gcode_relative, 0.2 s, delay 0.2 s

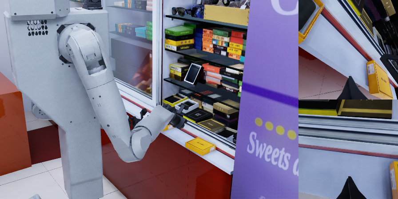R 599 51 87, 70 30 -65, 30 -95 -12, 0. L 492 135 66, 94 -13 -30, 17 -59 79, 0. Base. Camera -339 -1432 883, 41 84 -34, 90 -44 0

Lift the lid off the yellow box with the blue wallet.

T1 G91 G1 X4.3 Y-55.1 Z2.6 A1.6 B0.7 C2.8 S0.0
T2 G91 G1 X19.8 Y-35.3 Z10.0 A8.2 B3.8 C-5.3 S0.0
